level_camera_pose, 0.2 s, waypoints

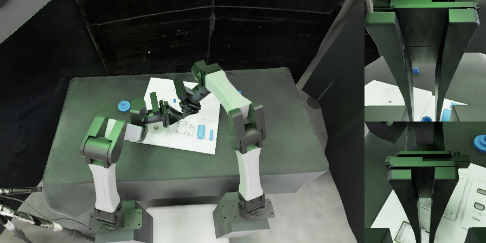R -5 784 511, -68 71 -16, -23 1 97, 26. L -17 804 506, 98 3 22, 22 1 -98, 9. Camera 889, -2 86 51, 100 2 0
R499696378432571484477501597026 L496701376598503522522501402009

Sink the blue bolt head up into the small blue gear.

R501693379430570485480500598026 L486701377596503529529501404003
